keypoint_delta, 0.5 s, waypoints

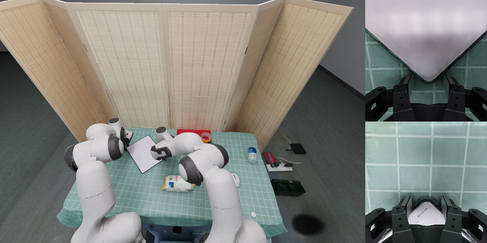R -136 1045 618, 1 100 -1, -9 0 -100, 44. L -479 1044 706, -2 100 1, -12 1 -99, 44. Camera 1063, 0 72 70, 100 0 0

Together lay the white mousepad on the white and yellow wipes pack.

R485418502486500505484500496 L527420490517499491516500500
